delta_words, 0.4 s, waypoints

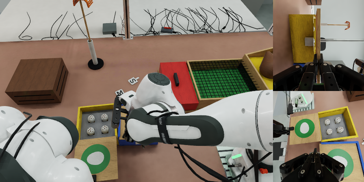R -50 718 295, -33 94 -12, 1 13 99, 0. L -173 763 139, -12 0 99, 0 -100 0, 6. Camera 869, 0 80 60, 100 0 0

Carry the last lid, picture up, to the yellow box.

R right 0 tipaway 0 open 1 L down 15 near 3 tipaway 0 close 6
